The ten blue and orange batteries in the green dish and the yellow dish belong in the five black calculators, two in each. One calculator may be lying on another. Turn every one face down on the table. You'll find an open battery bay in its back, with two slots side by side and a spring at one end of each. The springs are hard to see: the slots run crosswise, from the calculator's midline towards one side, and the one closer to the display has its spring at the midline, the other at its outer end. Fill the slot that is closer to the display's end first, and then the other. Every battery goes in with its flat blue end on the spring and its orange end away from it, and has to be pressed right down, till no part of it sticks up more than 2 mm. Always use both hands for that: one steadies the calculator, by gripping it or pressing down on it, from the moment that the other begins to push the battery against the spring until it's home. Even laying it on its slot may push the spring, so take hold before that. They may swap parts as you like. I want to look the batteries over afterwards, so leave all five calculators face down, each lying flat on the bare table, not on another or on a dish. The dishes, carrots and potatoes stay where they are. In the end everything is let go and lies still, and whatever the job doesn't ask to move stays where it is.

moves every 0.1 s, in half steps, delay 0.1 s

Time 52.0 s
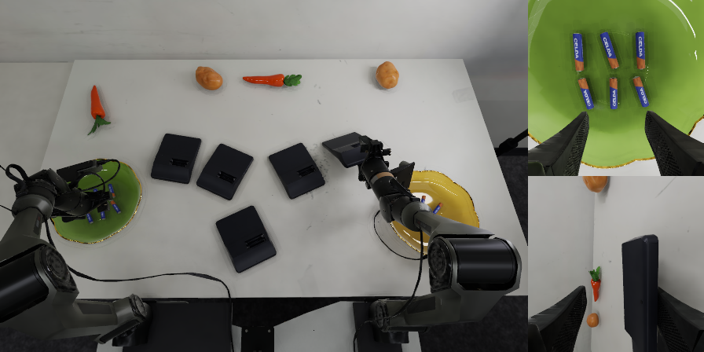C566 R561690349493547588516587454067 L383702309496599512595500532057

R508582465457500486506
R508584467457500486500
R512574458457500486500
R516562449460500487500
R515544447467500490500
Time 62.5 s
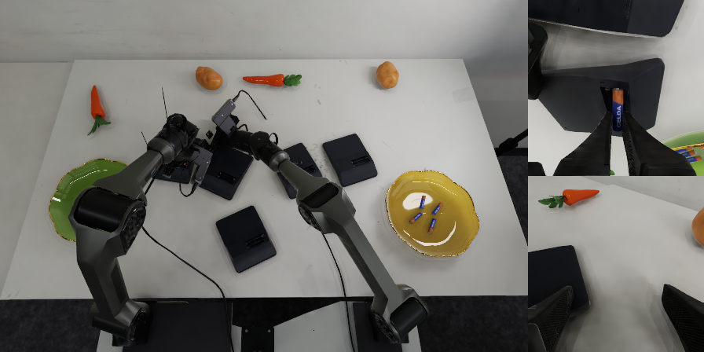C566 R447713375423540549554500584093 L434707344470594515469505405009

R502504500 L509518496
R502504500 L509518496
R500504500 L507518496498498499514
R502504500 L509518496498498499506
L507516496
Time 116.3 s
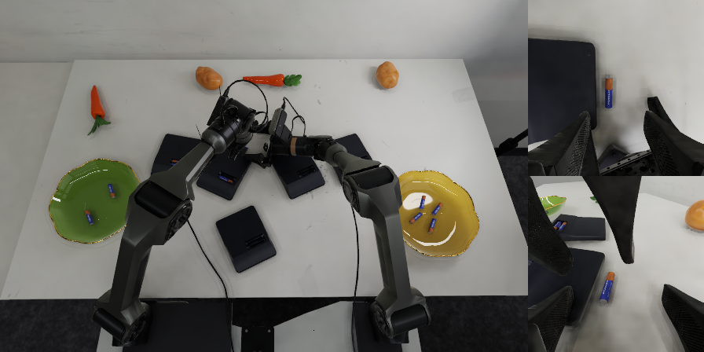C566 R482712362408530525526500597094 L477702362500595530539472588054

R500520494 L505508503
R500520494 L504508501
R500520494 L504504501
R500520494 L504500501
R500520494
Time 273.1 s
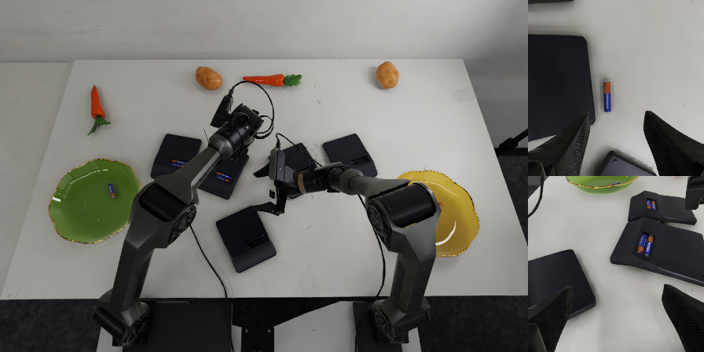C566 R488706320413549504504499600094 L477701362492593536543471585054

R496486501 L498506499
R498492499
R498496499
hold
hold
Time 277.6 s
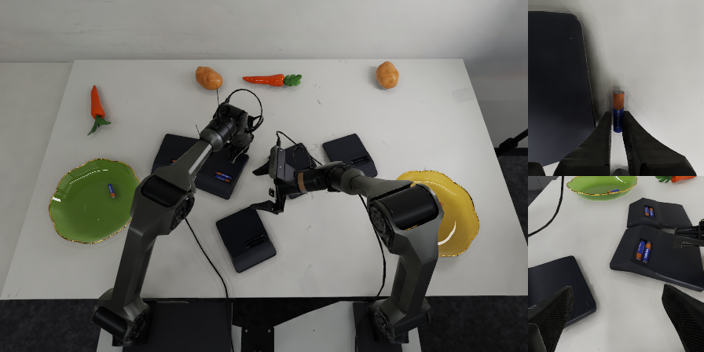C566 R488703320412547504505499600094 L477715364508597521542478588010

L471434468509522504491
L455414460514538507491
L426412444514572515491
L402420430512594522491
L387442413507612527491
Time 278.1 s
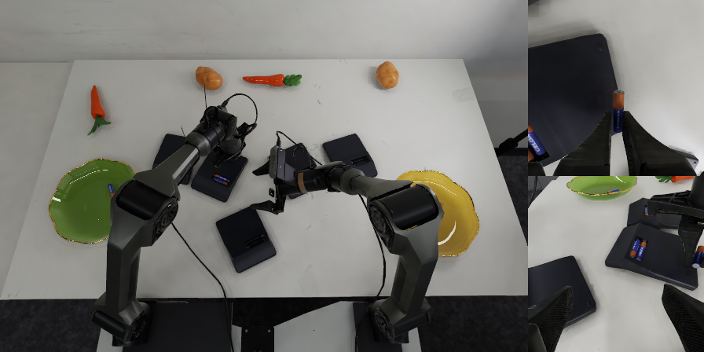C566 R488703320412547504505499600094 L470707354508598518565481573010

L386458401505618528491
L392476391500620525491
L399486385497618521491
L409496383494612518491
L415504383493608514491
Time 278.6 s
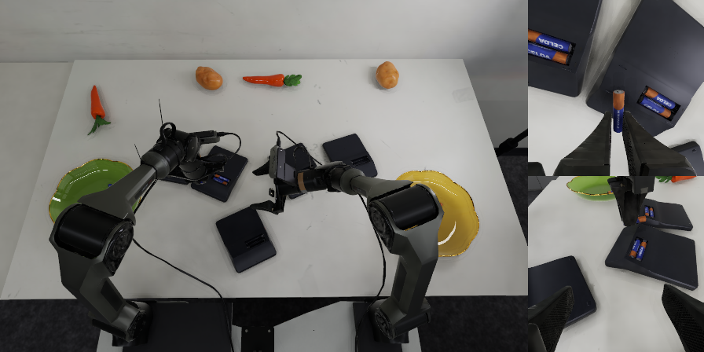C566 R488703320412547504505499600094 L450705330503600507600497503010

L432514404494590508491
L448522422495572505491
L471526458500544502491
L485528483504524501491
L492520502508510498491
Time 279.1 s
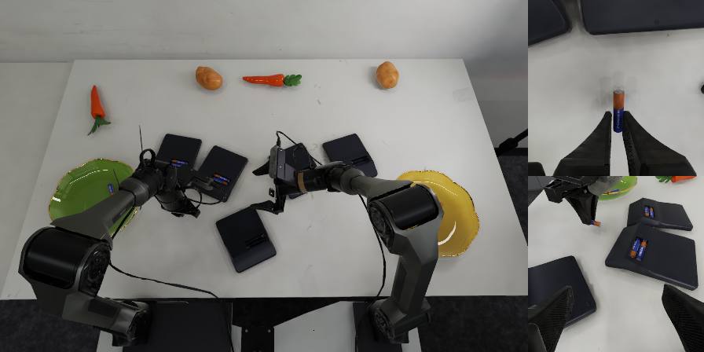C566 R488703320412547504505499600094 L440712310500600496587498451010

L496516509508504498491
L496508509506502499491
L498500509
L498496507
L498494507
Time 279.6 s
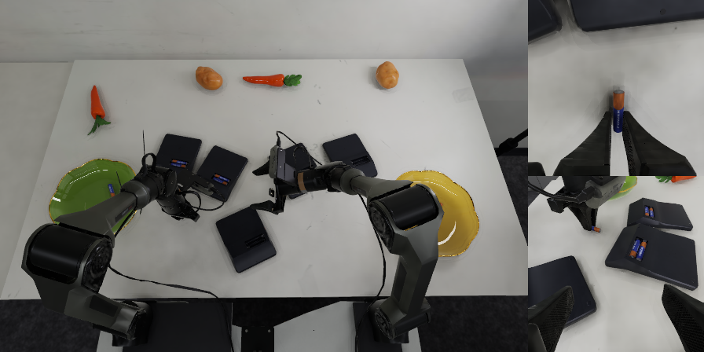C566 R488703320412547504505499600094 L439715310500600497586498449010

L498494507504498501514
L498494507504498501508
L498494507504498501505
L497494505
L499494504
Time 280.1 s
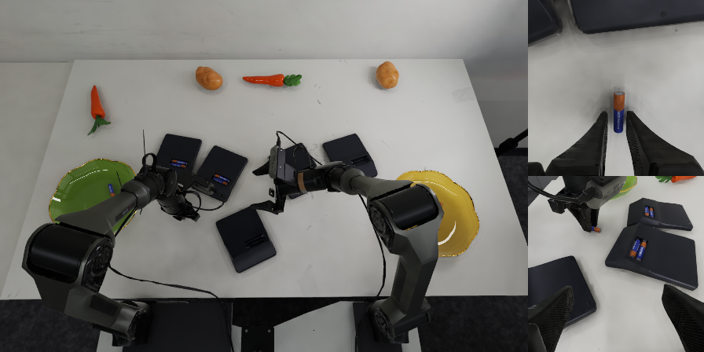C566 R488703320412547504505499600094 L439715310501600498586498449017

L499494502
L499494502
L499496502511500493500
L498498500520500489500
L500502498532502482500
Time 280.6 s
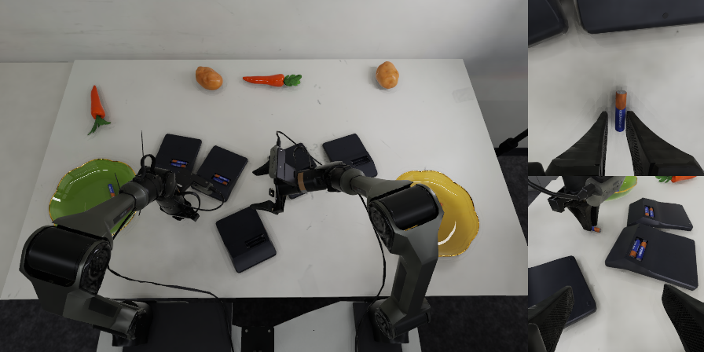C566 R488703320412547504505499600094 L439715310501600501586499450017

L502502500541502475500
L502504501534502479500
L504504507525500485500
L504500507513500493500
L503500505505500497500
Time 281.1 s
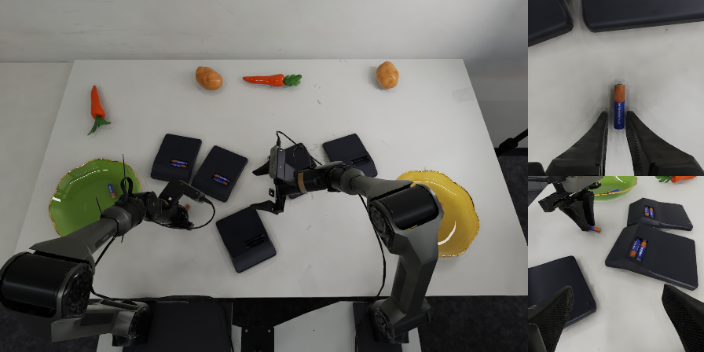C566 R488703320412547504505499600094 L439715309514597521586499449017

hold
hold
hold
hold
hold
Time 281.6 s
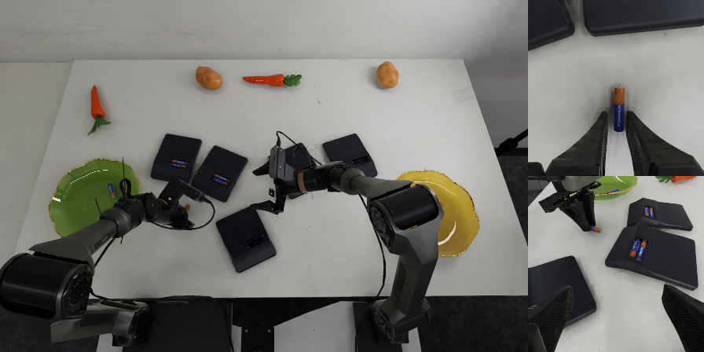C566 R488703320412547504505499600094 L439715310515596523586499449017

L500500500500502500483
L500502500500500500483
L500502500500500500491
L500500500500500500491
L500500500500500500491
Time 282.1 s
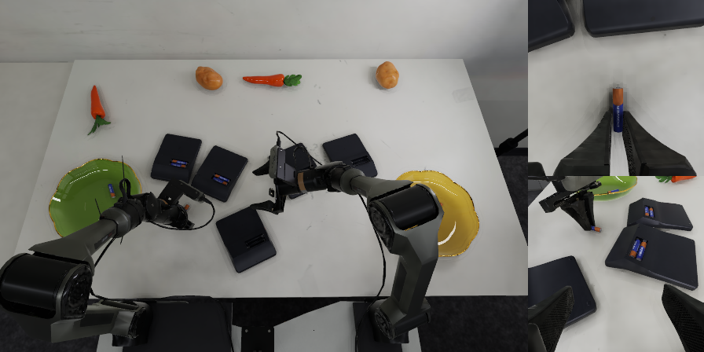C566 R488703320412547505505499600094 L439715310515596523586499449010

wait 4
R498508500 L500490500
R494516501 L500480500
R488532503 L509460496498504500491
R484548502 L516442492496508501491
R486552503 L546436478491522504491
R491546506 L574438467485534508491
R498536507 L605450449479548516491
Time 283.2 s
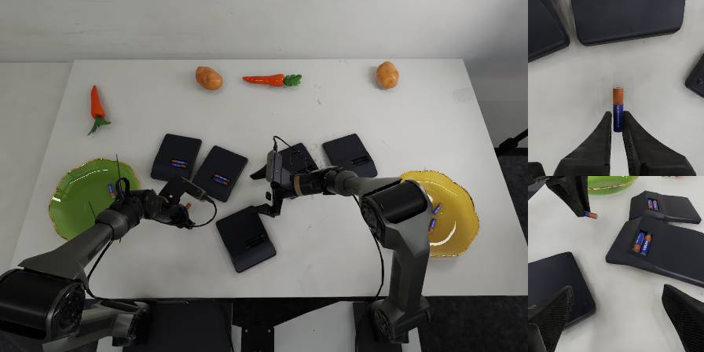C566 R485710319412547504505501600094 L445706307516597518581498441009

R502530508 L622458436478556520491
R503526505 L631464430480560526491
R505520503 L632470428481560530491
R503516503 L622476436486552528491
R502512501 L612482445492546527491
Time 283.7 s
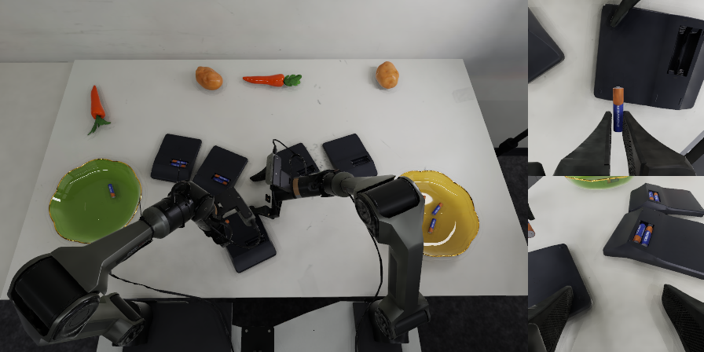C566 R485713320412547504505500600094 L471700295506600502553498415009

R502512501 L586494464497530521491
R502512501 L564502478498520517491
R502512501 L537508493500508510491
R502512501 L523508500501504506491
R504512501 L511502501
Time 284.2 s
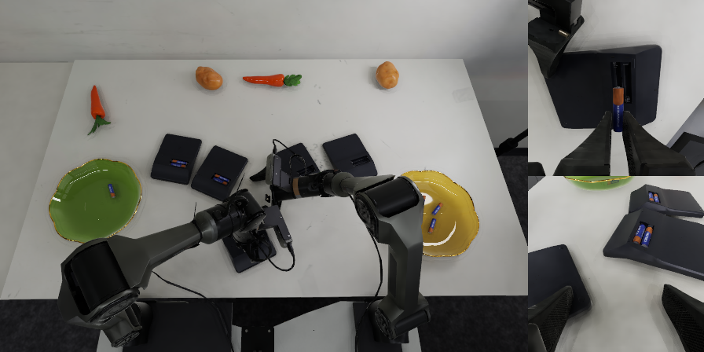C566 R485713320411546504505500600094 L487702287496600498536500407009

R504510501 L505498505
R504510501 L505494505
R504510501 L503494505
R504510501 L503494505
R504508501 L503494503
R504508501 L502496501
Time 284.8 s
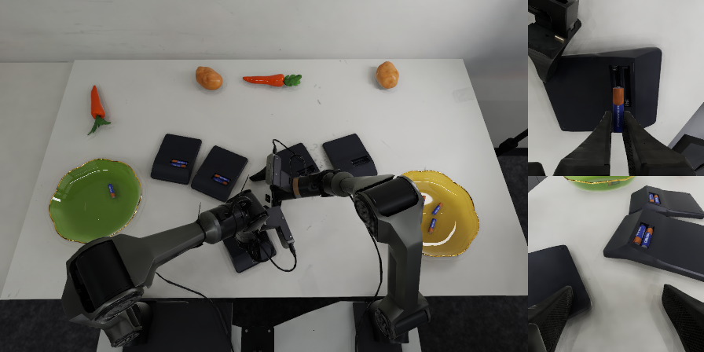C566 R485713320411546504505500600094 L488702288495600498536500407009

R504510501
R504508501
R502506501
R502506500
R502506500
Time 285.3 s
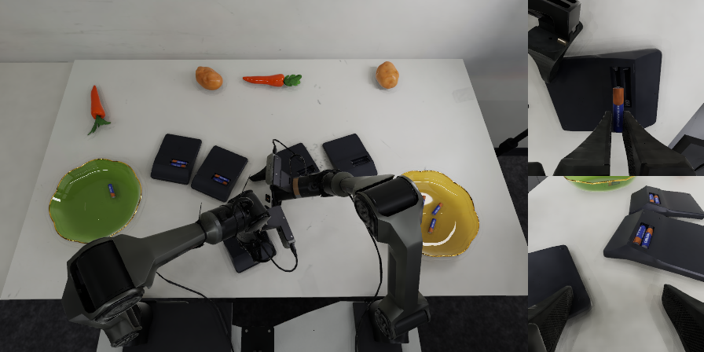C566 R485713320411545504504500600094 L488702288495600499536501407009

R502506500
R502506500 L504508499498498500491
R502506500 L507514496496498499491
R502506500 L511526495493498498491
R502506500 L517532494493498498491
R502506500 L517532494495498495491
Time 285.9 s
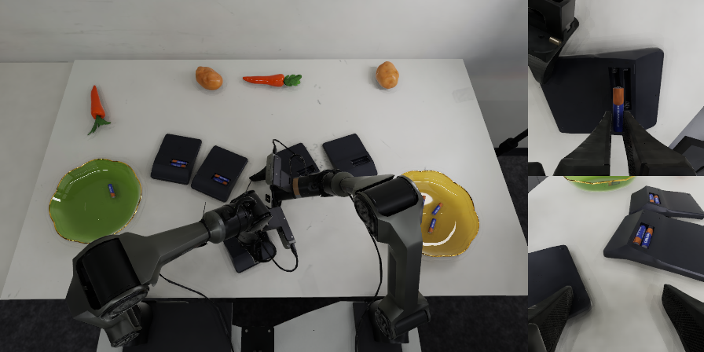C566 R485713320411545504504500600094 L488704287493600497536500407009

R502506500 L517530496
R502506500 L514522499
R502506500 L512520497
R502506500 L518520500
R502506500 L523518502
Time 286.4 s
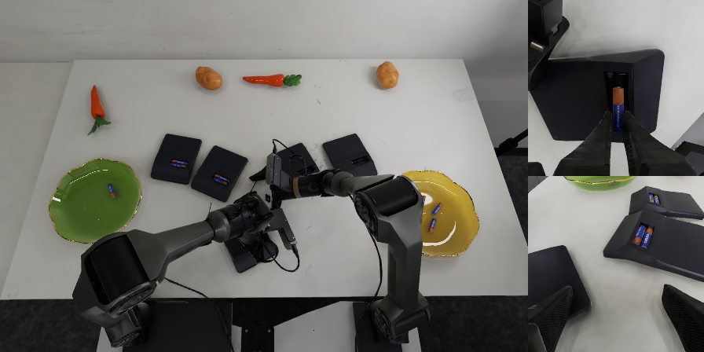C566 R485713320411545504504500600094 L489707287493600495537498407010

R502506500 L528516505
R501506498 L532512511
R501506498 L527512508
R501506498 L522512505
R501506498 L519514503
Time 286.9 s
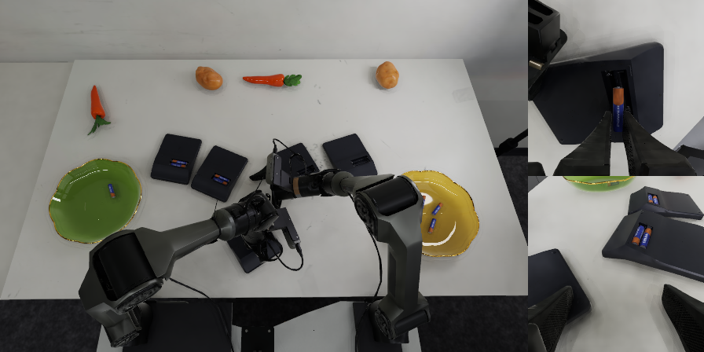C566 R485713320411545504505500600094 L491708288492600495537498407010

R501506498 L517514504
R501504498 L517514502500500494514
R501506496 L517514502500500494505
R501506498 L517512502502500493500
R501504498 L508502500
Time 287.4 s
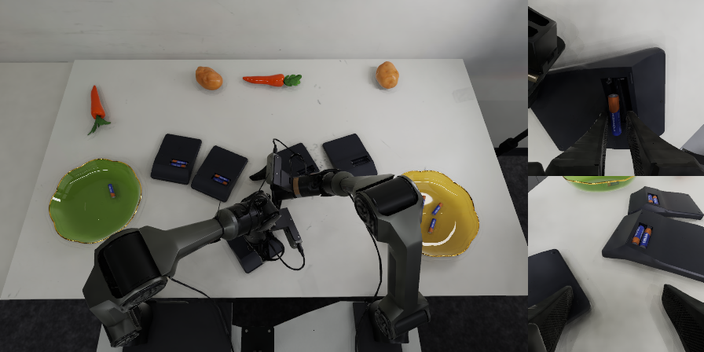C566 R485713320411545504505500600094 L492709288493600495537498407016

R501504496 L503498497
R501504498 L499498496
R501504498 L497498495
R501504498 L497488495
R501504498 L497476497
R502504500 L497466497
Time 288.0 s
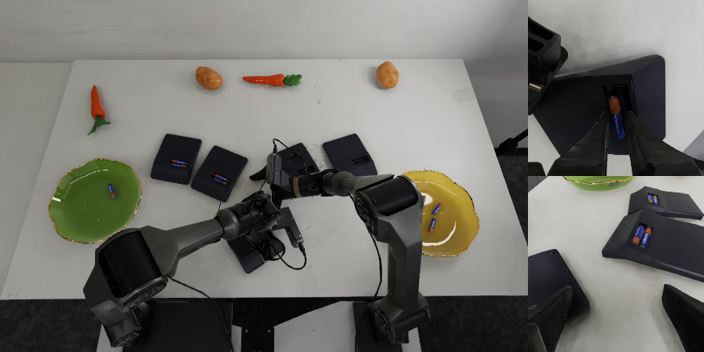C566 R485713320411545504505500600094 L494709289495600496537498407014

R502504500 L498460499
R502504500 L497468503
R501504498 L495478503
R501504498 L495486503
R501504498 L495488505
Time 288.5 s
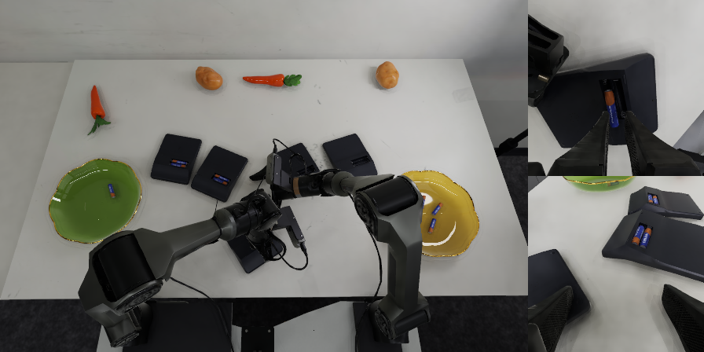C566 R485713320411545504505500600094 L494705288496600495536497407014

R502504500 L495488505
R502504500 L495488505
R502504500 L497490505
R502504500 L497494505
R502504500 L497498505
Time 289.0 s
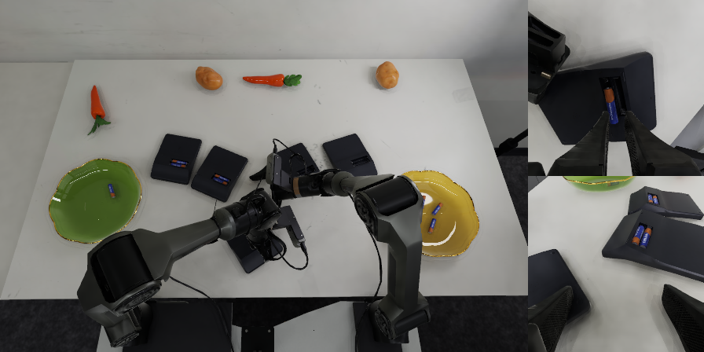C566 R485713320411545504505500600094 L494704288496600495536497407014

R501504498 L497500505
R501504498
R502504500 L494500501499494496500
R502504500 L492500500498490492500
R502504500 L483502498494478485500
R501504498 L479508491490470478500
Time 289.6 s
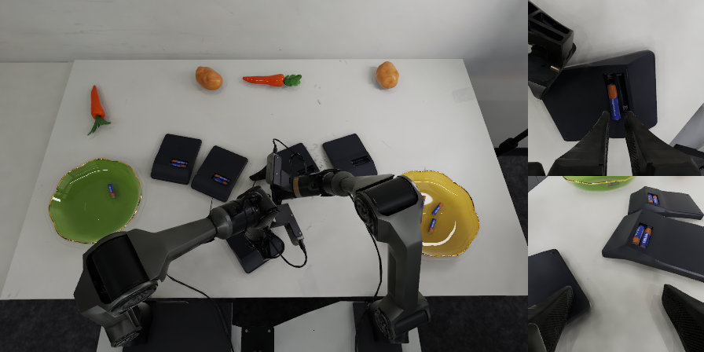C566 R485713320411545504505500600094 L493703288498600495539496408014

R502504500 L484518492492470477500
R502504500 L488526493493474479500
R502504500 L495534495497484486500
R501504498 L499538496498492492500
R501504498 L503532497
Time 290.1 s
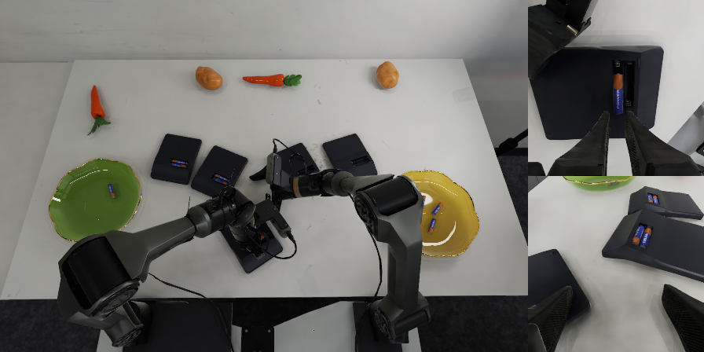C566 R485713320411545504505500600094 L489706288510599491553487416014

R502504500 L501526498
R502504500 L501522496
R502504500 L499518496
R501504498 L499516496
R501504498 L499516494
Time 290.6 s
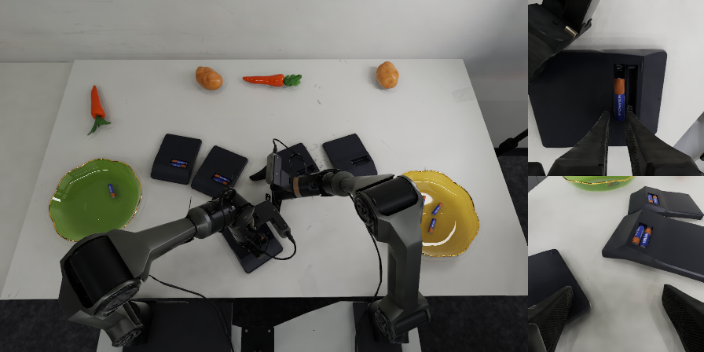C566 R485713320411545504505500600094 L489707288512599492553487416014

R502504500 L499516494
R502504500 L499512496
R502504500 L500506498
R501504498
R501504498
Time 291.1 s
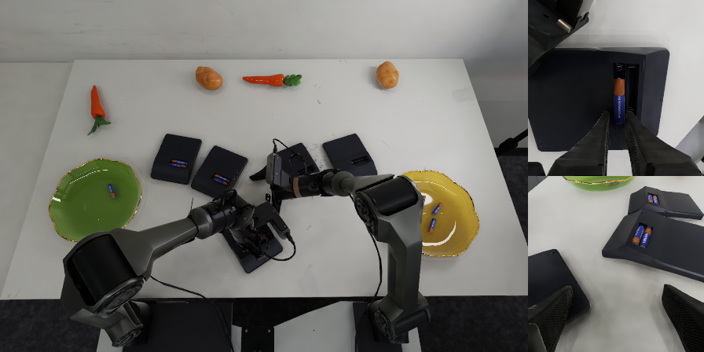C566 R485713320411545504505500600094 L489709288512599491553486417014

R502504500
R502504500
R502504500 L500500500500500500486
R501504498 L500500500500500500486
R502504500 L500500500500500500491
R502504500 L500500500500500500491
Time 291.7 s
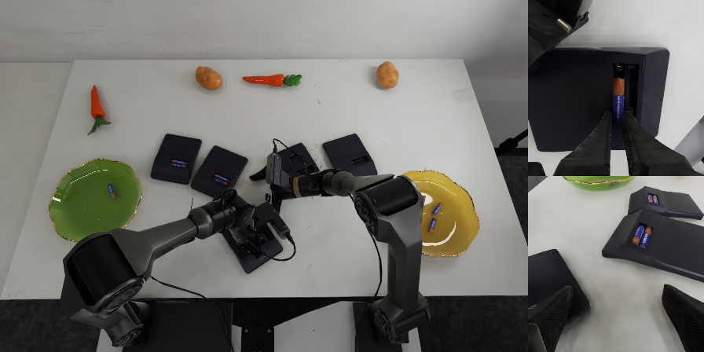C566 R485713320411545504505500600094 L489709287512599491553486417009

R502504500 L500500500500500500491
R501504498
R502504500
R502504500
R501504498
R501504498
R502504500
R502504500
R501504498
R503508497 L499492502
R506512499 L499486502
R510520498 L498474500504504507492
R511528495 L500464500510508514492
R513532495 L506460499516512523492
R513534495 L509464496522514530492
R513534495500498494500 L511474495516510523492
R513534495502500491500 L508484500511504518492
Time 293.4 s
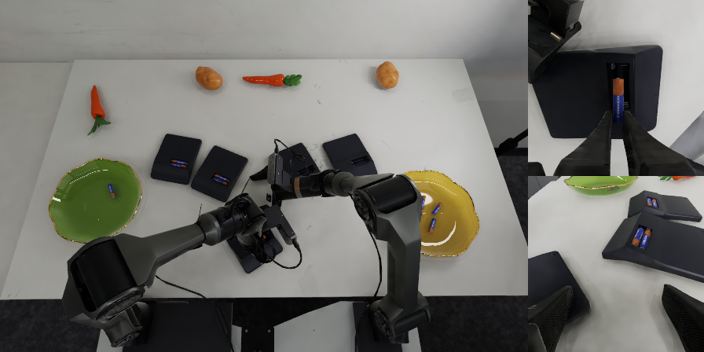C566 R485713320409542504505500600094 L490705287500600498548499412009

R513534495502500491500 L503492503506502509492
R513534495502498491500 L501492504503500505492
R513534495501498489500 L500492502
R513534495501500489500 L502492501
R513534495501500489500 L502492501
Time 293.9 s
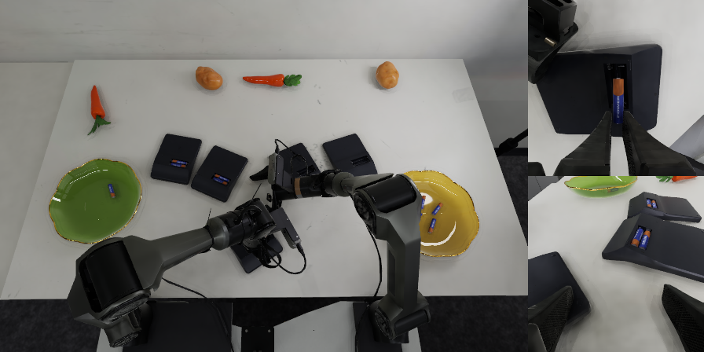C566 R485713320409541504505501600094 L491705286495600501547503412009

R513534495501498489500 L502492501
R513534495501498489500 L500496502
R513534495501500489500
R513534495501500489500
R513534495501498489500
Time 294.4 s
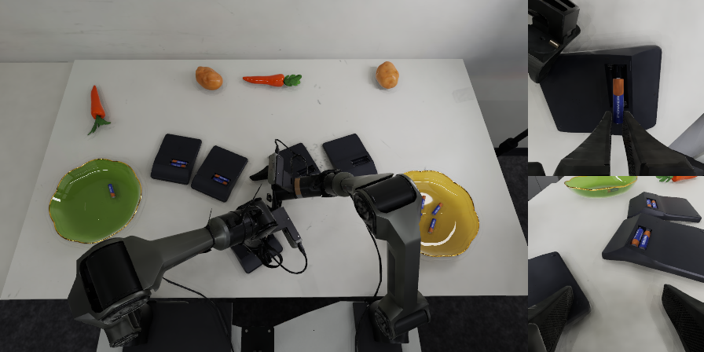C566 R485713320409541504505501600094 L491704287494600502547504412009

R513534495501498489500 L502502500
R513534495501500489500 L504506499499502502492
R513534495501500489500 L506512500
R513534495501498489500 L506516500497502505492
R513534495501498489500 L506520499
R513534495501500489500 L506522499
R513534495501500489500 L504516499
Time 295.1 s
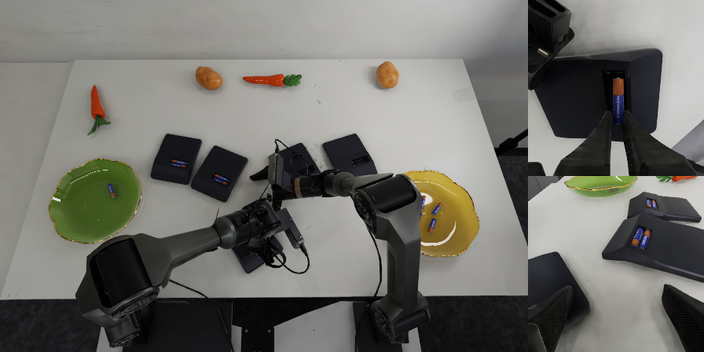C566 R485713320409541504505501600094 L492707286491600500546504411009

R513534495501498489500 L504512501
R513534495501498489500 L507506504
R513534495501498489500 L513504509
R513534495501500489500 L512506507
R513534495501500489500 L508506506
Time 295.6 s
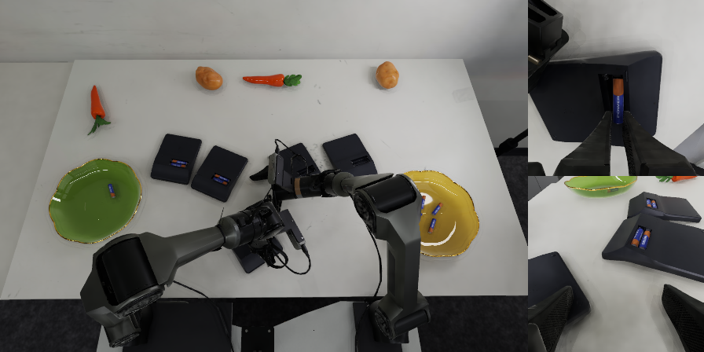C566 R485713320409541504505501600094 L493708287491600500546504411009

R513534495501498489500 L505504505
R513534495501498489500 L505504503
R513534495501498489500 L503506503
R513534495501498489500 L503506503
R513534495501500489500 L503504503
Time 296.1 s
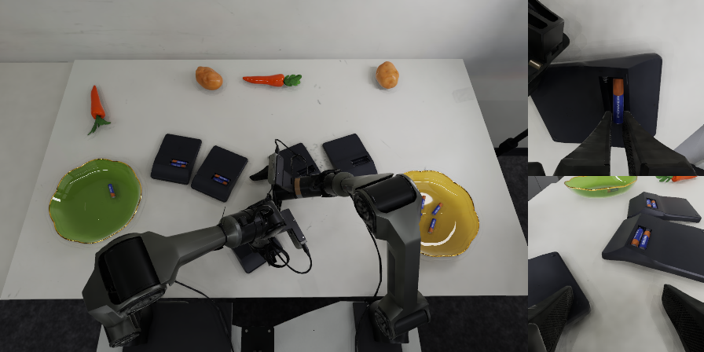C566 R485713320409541504505501600094 L493708287491600500546504411009

R513534495501500489500 L502504501
R513534495501498489500 L502504501
R513534495501498489500 L502504501
R513534495501498489500 L502504501
R513534495501498489500 L502504501
R513534495501500489500 L502504501500500500514
R513534495501500489500 L502504501500500500506
R513534495501498489500 L502502501
R513534495501498489500
R513534495501498489500
R513534495501498489500
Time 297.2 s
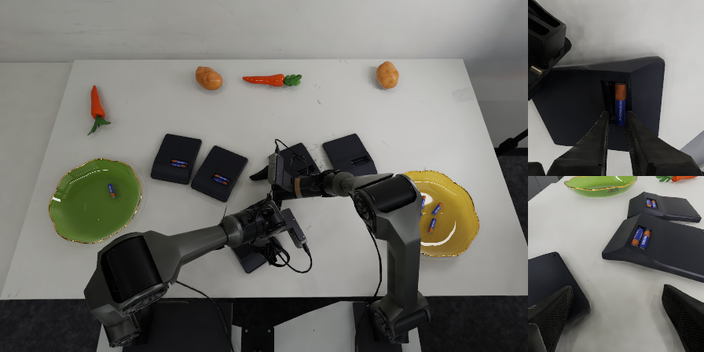C566 R485713320409541504505501600094 L494708288491600500546505411015

R513534495501500489500
R513534495501500489500 L500488498
R513534495501498489500 L500476498
R513534495501498489500 L499466496
R513534495501498489500 L499458496
R513534495501500489500 L494464493
R513534495501500489500 L494472493
R513534495501498489500 L494480493
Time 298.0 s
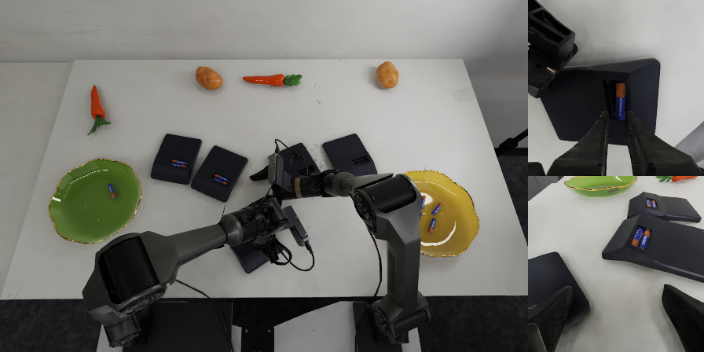C566 R485713320409541504505501600094 L495705288491600501546505411015

R513534495501498489500 L497484495
R513534495501498489500 L497484495
R513534495501500489500 L497486497
R513534495501500489500 L499492496
R513534495501498489500 L500496498
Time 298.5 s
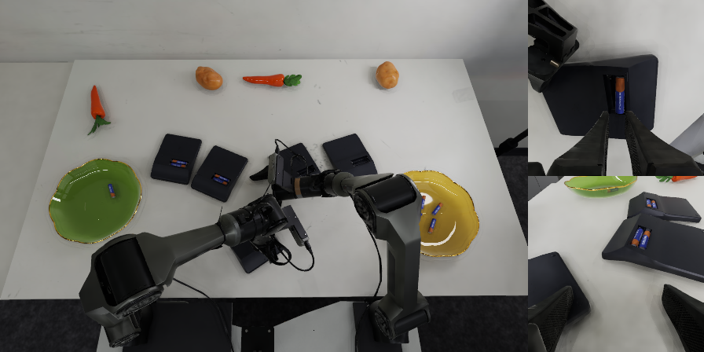C566 R485713320409541504505501600094 L494703288491600501546505411015

R513534495501498489500
R513534495501498489500
R513534495501498489500
R513534495501500489500 L502504501501498496494
R513534495501498489500 L503508503500494490494
R513534495501498489500 L505518505498486484494
R513534495501500489500 L504528507495482481500
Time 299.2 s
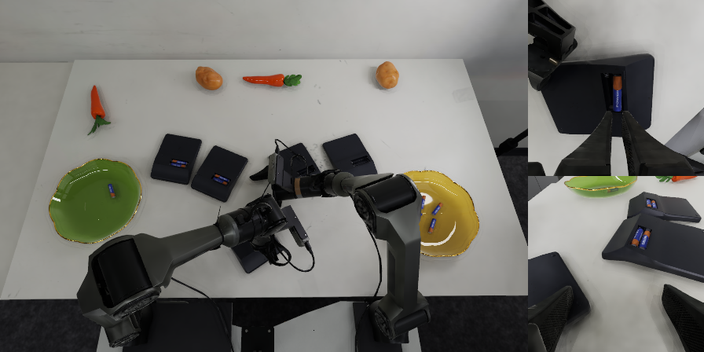C566 R485713320409541504505501600094 L495703287493600500547503412007

R513534495501500489500 L504534507496484484495
R513534495501498489500 L506536507498490490500
R513534495501498489500 L503536505501496496500
R513534495501498489500 L499540502
R513534495501500489500 L490544500
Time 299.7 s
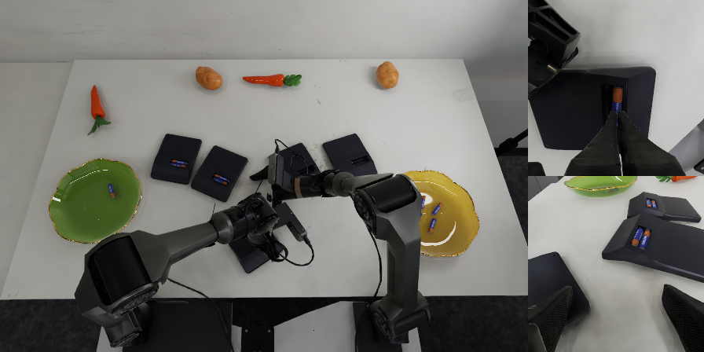C566 R485713320409541504505501600094 L496707288502600498554497416000

R513534495501498489500 L483544498
R513534495501498489500 L481544497
R513534495501498489500 L480542495
R513534495501498489500 L483536496
R513534495501500489500 L483536496
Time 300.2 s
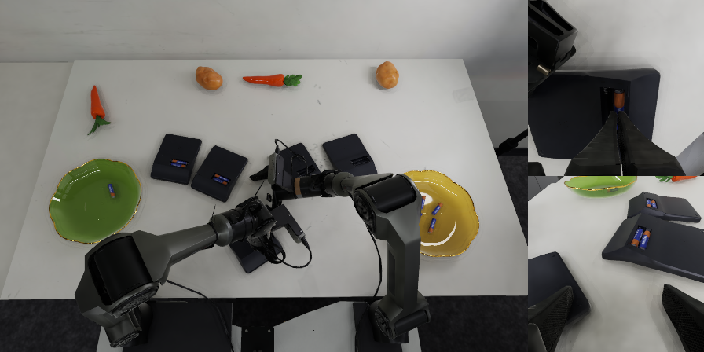C566 R485713320409541504505501600094 L496709288504600500554497416000

R513534495501500489500 L483536496497500505500
R513534495501498489500 L483536496495500505500
R513534495501498489500 L483534496495500505500
R513534495501498489500 L484534494495500505500
R513534495501498489500 L484536496498500507500
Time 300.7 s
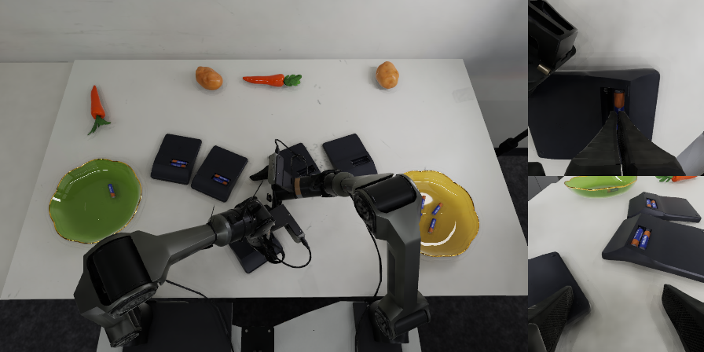C566 R485713320409541504505501600094 L496709288505600499554497416000

R513534495501500489500 L484536496498500507500
R513534495501500489500 L483530496498500507500
R513534495501498489500 L483524498498500507500
R513534495501498489500 L488508501498500507500
R513534495501498489500 L490494502498500507500
R513534495501498489500 L487474507498498507514
R513534495501500489500 L487454514499498504508
R513534495501500489500 L461442526500488502512
R513534495501498489500 L435436537502480501506
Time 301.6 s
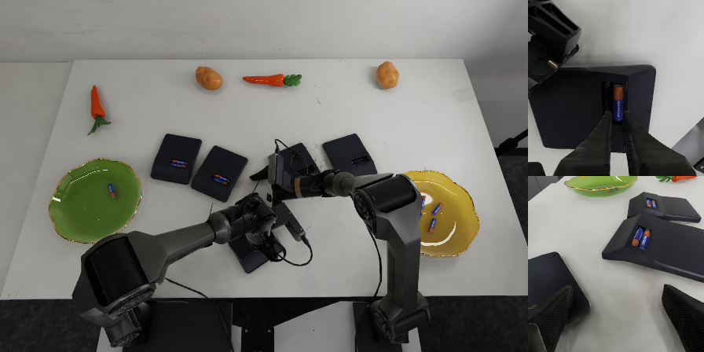C566 R485713320409541504505501600094 L495704288503600498555496416010

R513534495501498489500 L397448549502466501510
R513534495501498489500 L370462555502456501506
R513534495501500489500 L347482557501446504508
R513534495501500489500 L339492555500442506506
R513534495501498489500 L336498553498438507508
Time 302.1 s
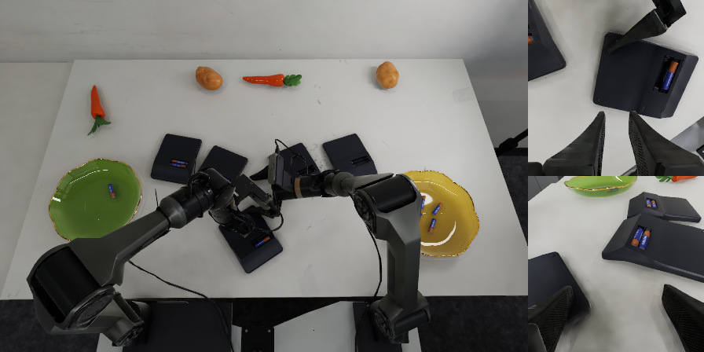C566 R485713320409541504505501600094 L474693300506600501575496434024

R513534495501498489500 L336502553498436507505
R513534495501498489500 L336506552497434505508
R513534495501498489500 L335508550497432505506
R513534495501498489500 L335512548497434505508
R513534495501498489500 L336514545497434505505
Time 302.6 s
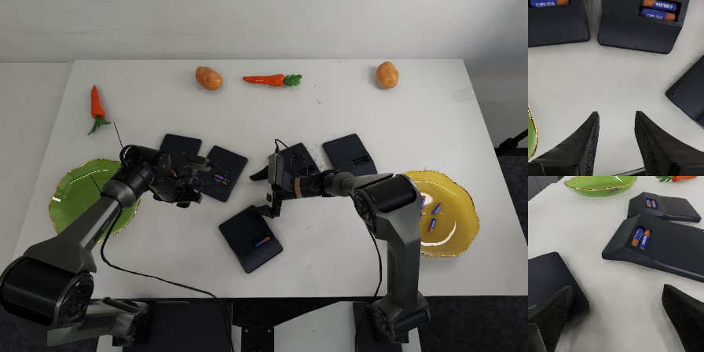C566 R485713320409541504505501600094 L440692313504600503597497475036

R513534495501500489500 L339518549497438503507
R513534495501500489500 L339520551497440503505
R513534495501498489500 L339526551497444503508
R513534495501498489500 L339532549497446503506
R513534495501498489500 L352538543497454503507
